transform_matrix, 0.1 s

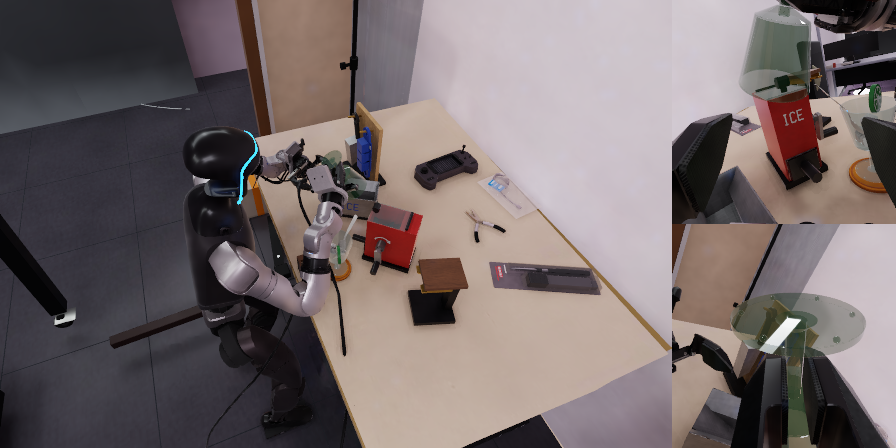R 306 76 271, 47 88 11, 76 -46 47, 11. L 283 147 178, 38 -89 24, -86 -43 -26, 81. Camera 29 -636 965, 23 60 -77, 93 -36 0
right matrix: -0.462 0.755 0.465 0.306 0.132 -0.460 0.878 0.076 0.877 0.467 0.112 0.271; gripper: 0.011
left matrix: -0.337 -0.863 0.376 0.283 0.111 -0.433 -0.895 0.147 0.935 -0.260 0.242 0.178; gripper: 0.081

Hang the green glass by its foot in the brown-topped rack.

right matrix: -0.535 0.598 0.597 0.313 0.064 -0.676 0.734 0.045 0.843 0.430 0.323 0.302; gripper: 0.000
left matrix: -0.253 -0.871 0.421 0.278 0.077 -0.453 -0.888 0.176 0.964 -0.192 0.182 0.180; gripper: 0.082
